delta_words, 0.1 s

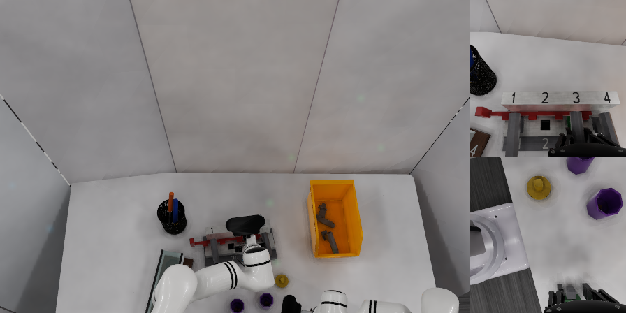R 216 1335 170, 0 100 1, 20 -1 98, 37. L 44 1268 393, -3 91 42, 99 -2 12, 18. Camera 1359, 0 88 48, 100 0 0

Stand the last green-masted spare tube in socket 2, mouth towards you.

R down 9 near 2 tipaway 0 close 4 L down 9 near 1 tipaway 0 close 18
